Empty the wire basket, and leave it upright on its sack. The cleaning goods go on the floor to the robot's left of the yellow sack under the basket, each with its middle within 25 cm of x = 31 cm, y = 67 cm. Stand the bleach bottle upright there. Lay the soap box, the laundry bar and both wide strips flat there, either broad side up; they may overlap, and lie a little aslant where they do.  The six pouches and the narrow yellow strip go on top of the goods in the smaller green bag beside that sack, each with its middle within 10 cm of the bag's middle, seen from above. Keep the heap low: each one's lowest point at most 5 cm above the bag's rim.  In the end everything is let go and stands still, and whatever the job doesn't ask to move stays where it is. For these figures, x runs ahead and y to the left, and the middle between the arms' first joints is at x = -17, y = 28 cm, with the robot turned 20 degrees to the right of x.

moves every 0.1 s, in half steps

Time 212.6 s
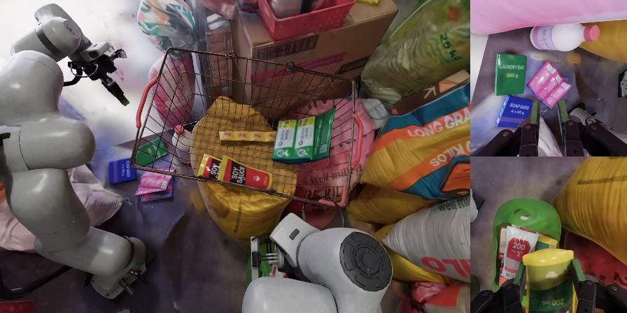C565 R533676263489599508494491599059e517622141 L398702400544583465559445441027e397621311

R509584503510494508490 L526410446497486502500
R506570501510494508490 L523424448498488501500
R506572498510494508490 L524422447498488501500
R507574495510494508490 L527420448498488501500
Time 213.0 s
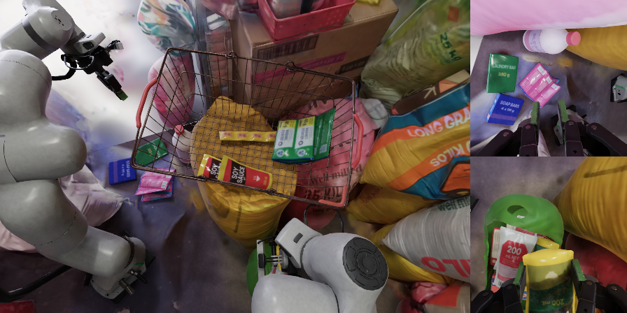C565 R536688264486599509493490599059e518622140 L401691397545583468562445444027e396618304

R508582497508494509490 L531414445498488501500
R504568495508494509490 L526428449498490501500
R505566489507496507490 L528426449498492501500
R506566484509496506490 L530422448499492503500
